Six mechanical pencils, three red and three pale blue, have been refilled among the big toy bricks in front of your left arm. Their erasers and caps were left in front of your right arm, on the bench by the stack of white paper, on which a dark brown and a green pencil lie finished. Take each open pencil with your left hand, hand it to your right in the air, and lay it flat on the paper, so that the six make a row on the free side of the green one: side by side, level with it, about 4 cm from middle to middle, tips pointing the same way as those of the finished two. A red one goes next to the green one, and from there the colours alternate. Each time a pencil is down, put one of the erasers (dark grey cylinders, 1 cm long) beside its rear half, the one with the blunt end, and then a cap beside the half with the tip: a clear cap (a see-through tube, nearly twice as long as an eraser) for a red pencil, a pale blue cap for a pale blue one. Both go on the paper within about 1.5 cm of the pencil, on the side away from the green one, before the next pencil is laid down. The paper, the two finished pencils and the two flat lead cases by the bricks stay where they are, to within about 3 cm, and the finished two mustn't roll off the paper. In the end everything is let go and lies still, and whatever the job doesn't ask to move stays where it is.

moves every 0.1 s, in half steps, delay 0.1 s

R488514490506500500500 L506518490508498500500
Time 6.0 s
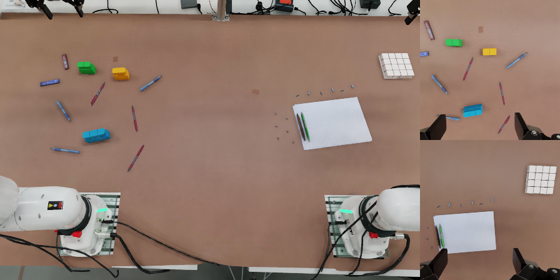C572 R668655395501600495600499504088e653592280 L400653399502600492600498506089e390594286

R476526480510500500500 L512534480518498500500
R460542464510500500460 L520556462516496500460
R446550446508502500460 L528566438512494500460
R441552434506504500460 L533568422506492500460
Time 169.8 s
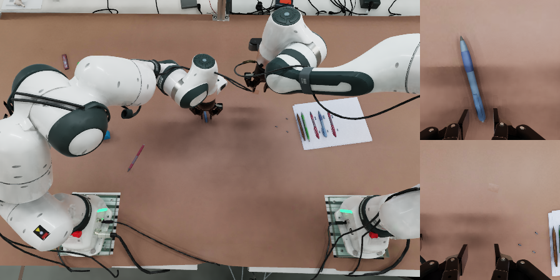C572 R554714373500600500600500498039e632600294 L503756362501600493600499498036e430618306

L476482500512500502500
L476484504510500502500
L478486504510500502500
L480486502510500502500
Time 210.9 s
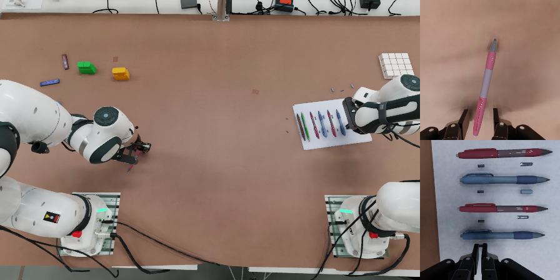C572 R657754350499600499489501599008e653593285 L432760327501600499403501524036e401594284

R510516502 L504498500
R510512502 L502498500
R510510502
R510510502
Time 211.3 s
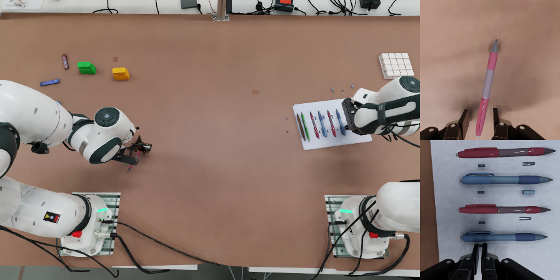C572 R657755349499600499489501599008e654594286 L432760326501600500403501525036e401594284

R510510504
R508510502
R506510500 Le488500506
R502508500 Le488500508
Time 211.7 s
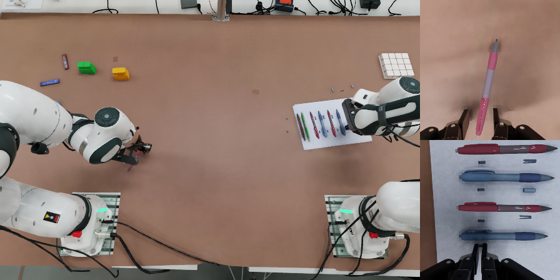C572 R658756350499600500488500599008e655594287 L432760326501600500403501525036e400594284

hold
L496500504
hold
L506500498
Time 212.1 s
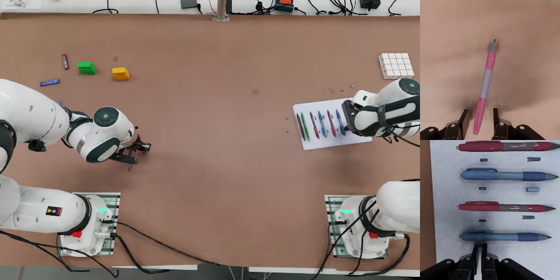C572 R658758349499600500487500599008e655595289 L431760327501600500403501524036e399594284

L506500498
hold
hold
hold
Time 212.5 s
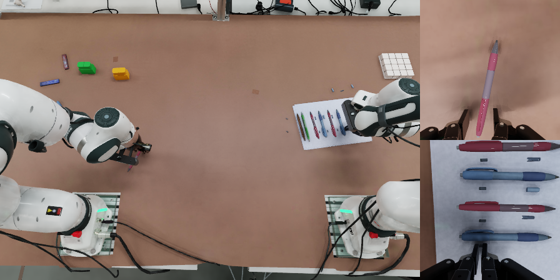C572 R658757349499600500487500599008e655595289 L432760326501600500403501525036e399594284

hold
hold
hold
hold
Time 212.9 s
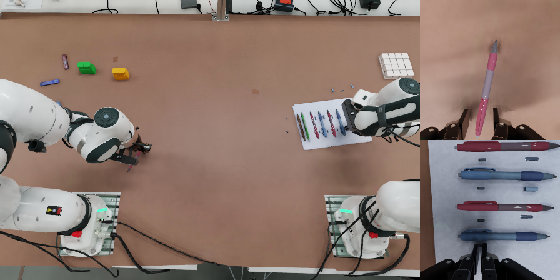C572 R658757350499600500488500599008e655595289 L432760326501600500403501524036e399594284

hold
hold
R498500498498500498514 L500502502500502500464
R498500498498500498507 L500502502500502500464
R500500498498500500507 L500502502500502500464
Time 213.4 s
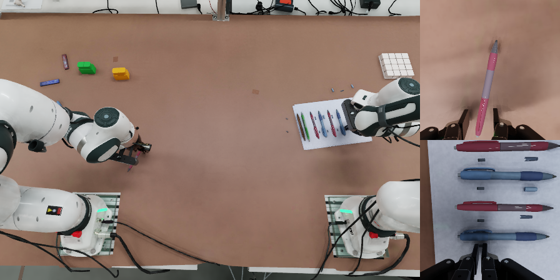C572 R658757350500600500488500599013e655595289 L432760326501600500403501524028e399594284

L500502502500502500480
L500502502500500500491
L500502502500500500491
L500502502500500500491
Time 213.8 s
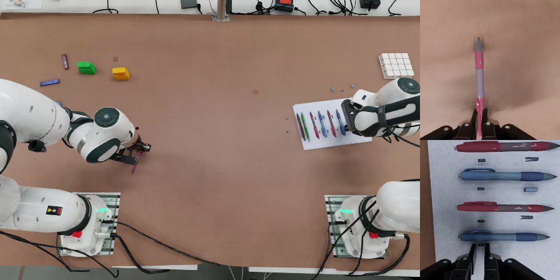C572 R658757350500600500488500599015e655595289 L432760326501600500403501525009e399594284

hold
L504502500
L506502498
L506502496
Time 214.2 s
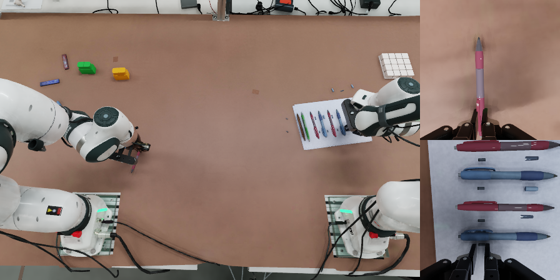C572 R659757350500600499488500599015e655595289 L431760327500600500403500526009e399594284

R498478500 L504480496
R498458500 L502458498
R494450526500496498522 L500428498e485474378
R492448550502494498522 L492402502
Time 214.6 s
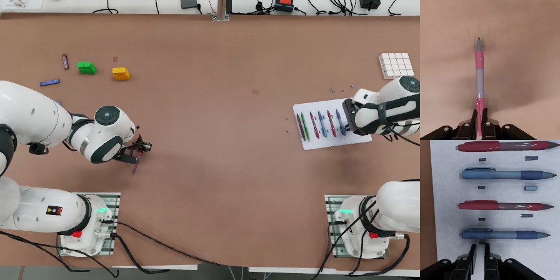C572 R659756350499600498488501599015e655594288 L433759326501600498403502524009e399593282

R487462574502494498521 L492384502504496502491e427474333
R487478586502494498507 L500374498504488498491e409480329
R485492592 L506378494504472496491
R485506596500494498500 L506392492504458496491
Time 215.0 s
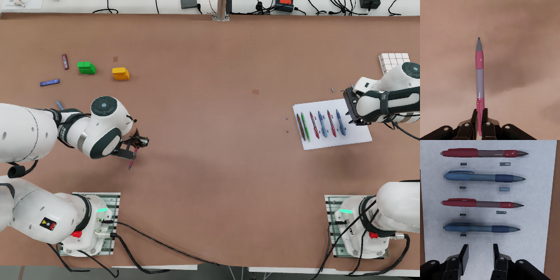C572 R658749360500600500485500599037e653593285 L432746328498600498402498522009e394590266

R485518598498494498500 L506406494504448496491
R487524600498494498500 L510418494502444496491e449512406
R489526602 L522424498502442496491e465512428
R491526604498496498500 L532428502500442496491
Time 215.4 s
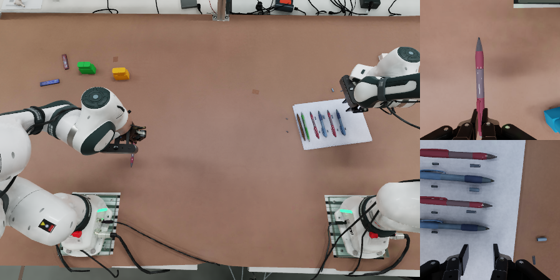C572 R655747373499600501481499598037e654596292 L433733328498600500400498498009e386591250

R491524604 L542438508500444490491
R491522606498496498500 L550444510498444484491
R493524602 L556458510496446478491
R495526594498496496500 L556468508494450476491
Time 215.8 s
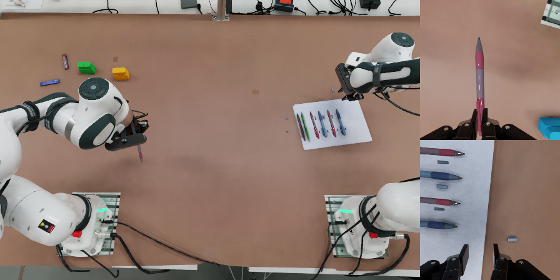C572 R653748387498600500478499598037e656600300 L438724330502600500405502469009e383591246

R497528572 L546476504496464480491
R500538554 L544484506496466480491
R502544538 L546488508496466480491
R506542526 L538492508496472484491
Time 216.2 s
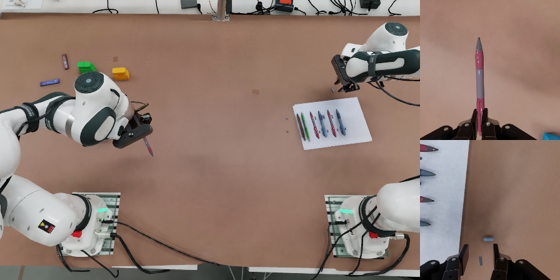C572 R652749396498600500476500597037e656605307 L444721331511599499413509452009e383591246

R508540518 L536494510496476484491
R510538514 L536498512496478484491
R510532512 L534500512496480486491
R508530512 L530504512496482488491
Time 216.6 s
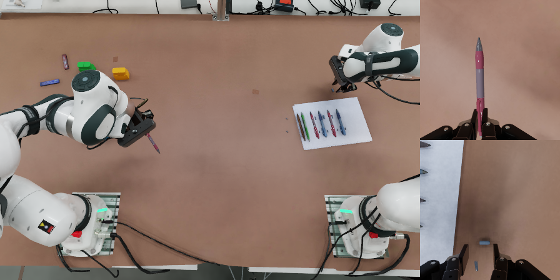C572 R652753397498600499476501597037e657607310 L448719332517599500419513442009e383591246

R508530514502502494500 L530506512496482488491
R508528514504502496500 L530508514496484488491
R508528516504502496500 L526508512496486490491
R508526514504502496500 L522508512496488492491
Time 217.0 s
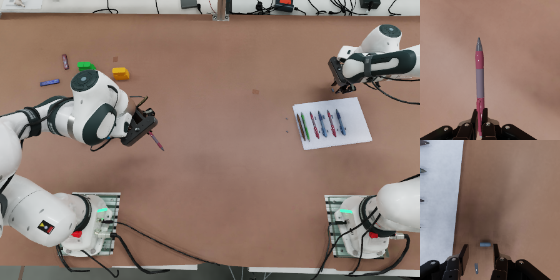C572 R652755397498600498475501597037e657608311 L450719332520598500424516437009e383591247

R508524514502502496500 L518508510496492494491
R508522514502502494500 L516506510498494494491
R508520514504502494500 L514506508498494494491
R508520514504502494500 L514506508498494494491
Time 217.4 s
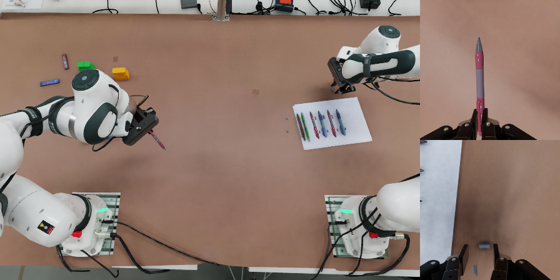C572 R652756397498600498475501597037e657609312 L451719333521598500426516435009e384591248

R508520512504504496500 L512506506498496496491
R506520510 L508506506
R504516508 L504504504
R504510506
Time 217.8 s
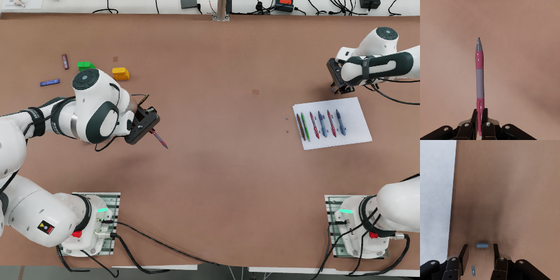C572 R652758398500600499476500597037e657610313 L453720334523597499428516433009e385591249

R502504504
hold
hold
R500496498
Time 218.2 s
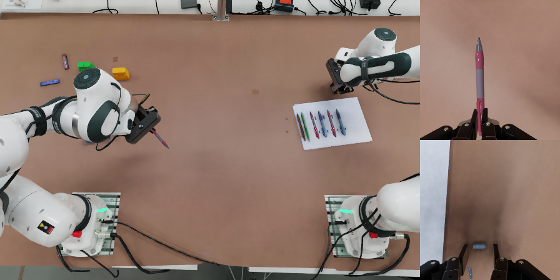C572 R652759399500600500477500597037e658611314 L453720334523597499428516433009e385591250

R500498496
R500498496
R500498496
R500498496
R500498496
R500498496
R500498496
R500498496
R500498496
R500498496
R500498496
R498498496
R498498496500498500462
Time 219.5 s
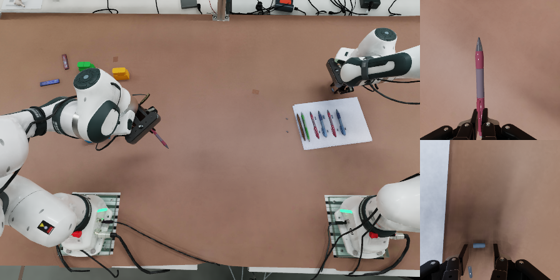C572 R653759399500600500477500597037e658611314 L453720334523597499427517433009e385591250

R498496498500498500462
R498496498500498500463
R500496498500500500481
R500496498500500500484 L498500496
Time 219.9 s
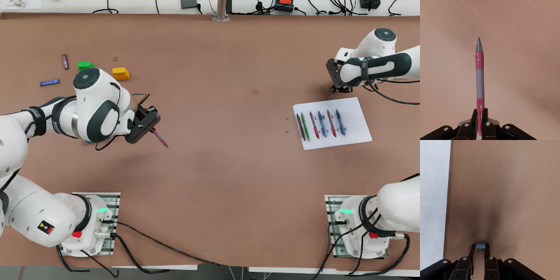C572 R653759399500600500477500597015e658611314 L453720334523597499427517433009e385591250

R500496498500500500484 L498502496
R500498500500500500484
hold
hold
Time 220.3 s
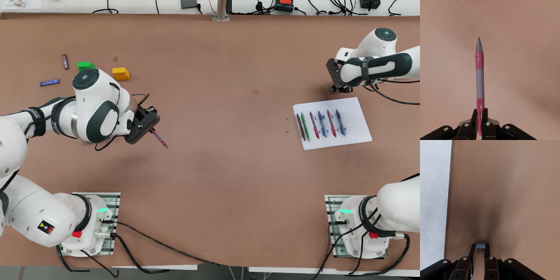C572 R653759399500600500477500597015e658611314 L453720334523597499427517433009e385591250

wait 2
R500480500 L512500504498492494491
R500460500 L522500506496484490491
R502448478498502500490 L540502514492472484491
R506444456498504500490 L552504522490462480491
